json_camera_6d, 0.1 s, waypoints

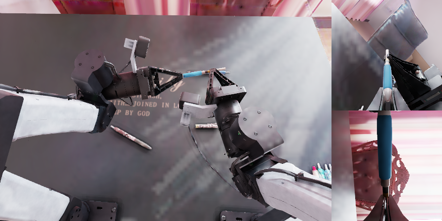R 115 -86 451, -18 -88 44, -4 -44 -90, 3. L 25 -81 451, 98 -18 5, 10 27 -96, 9. Camera 557, -3 -42 -91
{"right": {"position": [0.115, -0.086, 0.451], "rotation": [-0.983, 0.180, -0.040, -0.044, -0.438, -0.898], "gripper": 0.003}, "left": {"position": [0.025, -0.081, 0.451], "rotation": [-0.155, -0.946, -0.286, 0.098, 0.273, -0.957], "gripper": 0.009}}

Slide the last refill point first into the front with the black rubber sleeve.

{"right": {"position": [0.109, -0.085, 0.451], "rotation": [-0.982, 0.183, -0.046, -0.040, -0.438, -0.898], "gripper": 0.000}, "left": {"position": [0.025, -0.081, 0.451], "rotation": [-0.149, -0.948, -0.283, 0.093, 0.271, -0.958], "gripper": 0.000}}
